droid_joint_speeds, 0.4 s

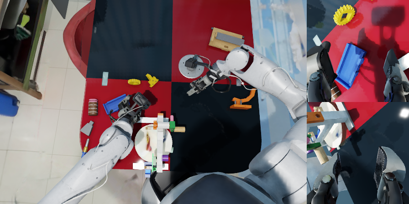R joints 88 20 -93 -94 21 -13 70, 338 -322 126, 14 72 -68, 16 -69 -70, 49. L joints -2 -70 23 -94 35 10 -25, 457 -81 137, 45 -57 -69, -88 -17 -44, 72. Camera 253 -33 994, 17 -14 -97, -64 -77 0

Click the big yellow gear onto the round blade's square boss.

[1.07, 0.10, -0.75, 0.29, -0.43, 0.10, 0.34, 0.59, 0.40, -0.20, -0.18, 0.54, -0.18, 0.07, 0.32, 0.36]
